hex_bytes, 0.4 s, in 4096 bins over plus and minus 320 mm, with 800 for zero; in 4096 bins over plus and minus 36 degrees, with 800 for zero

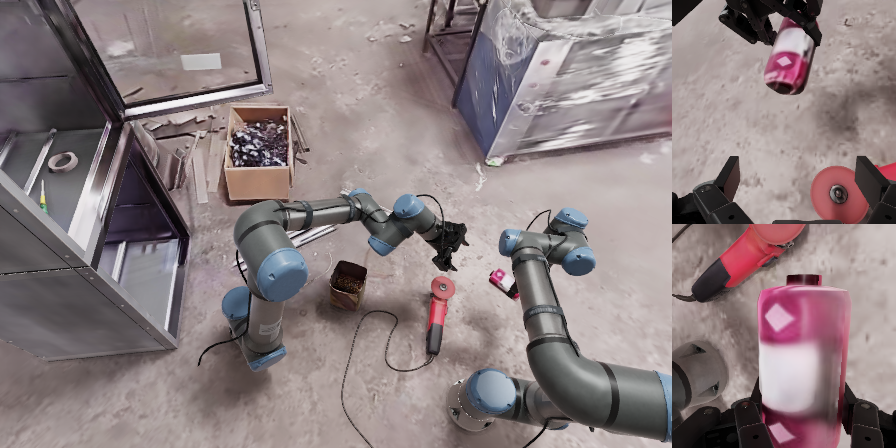R 567 1146 538, -25 93 -26, 65 36 67, 54. L 403 1092 627, 67 73 -14, -48 28 -83, 88. Camera 1357, 0 82 57, 100 0 0

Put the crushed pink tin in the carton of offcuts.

800800800800800800D9390E7BB97B7E09B4B13001
